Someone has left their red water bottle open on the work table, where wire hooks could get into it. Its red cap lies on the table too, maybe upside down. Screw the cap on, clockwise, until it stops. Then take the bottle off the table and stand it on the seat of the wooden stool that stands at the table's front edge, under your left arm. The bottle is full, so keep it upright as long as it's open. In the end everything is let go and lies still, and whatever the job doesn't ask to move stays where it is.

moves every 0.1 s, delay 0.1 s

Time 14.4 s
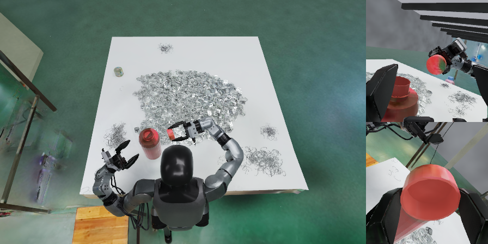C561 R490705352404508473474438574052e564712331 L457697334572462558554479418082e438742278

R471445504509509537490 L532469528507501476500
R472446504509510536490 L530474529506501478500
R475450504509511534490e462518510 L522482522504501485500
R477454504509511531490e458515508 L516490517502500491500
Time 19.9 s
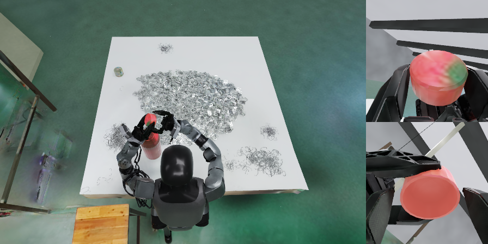C561 R471676354419443488538433563069e543722336 L475673355556435552546472416053e443743311

hold
hold
R506505501500501499513
R513510502500501499513
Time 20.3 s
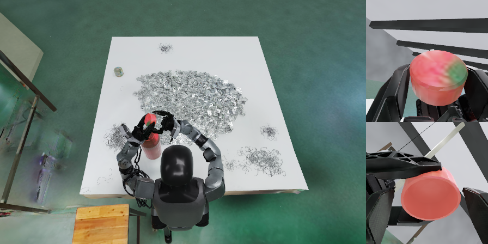C561 R472676354419443488538433563072e543722336 L475673355556435552546472416053e443743311

R521518503498499498507 L499503501499499502490
R527523502497497498500 L498506501498497504490
R524530502490495495500 L495514503495493511490
R517535500484493492500 L494519503493490515490
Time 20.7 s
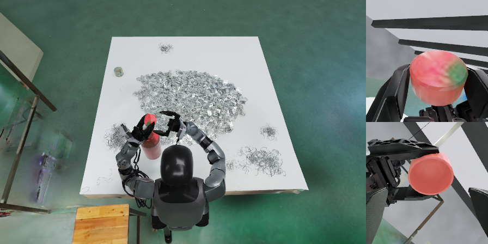C561 R479684356417446490535434566081e549725333 L474675355557438555549473418053e441743309

R507539498478491489500 L492523503492489519490
R502541498475491487500 L491524503492489519490
R500541499473492487500 L491526504491489520490
R500542500472493488500e513510485 L491527504490488520490
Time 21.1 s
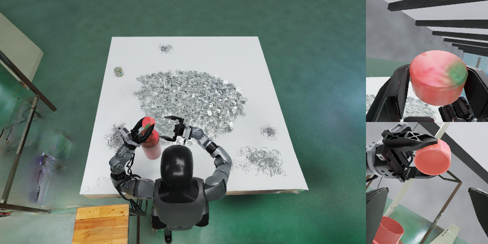C561 R483698356410456495521449583081e557729328 L472683356561458568566478428053e435739303

R499542499471494489500e510510485 L492529503490489520490
R500540500471496489500 L492530503490489520490
R501535500474497490500 L492532504489490520490
R500536499474498491500 L493534505489490521490
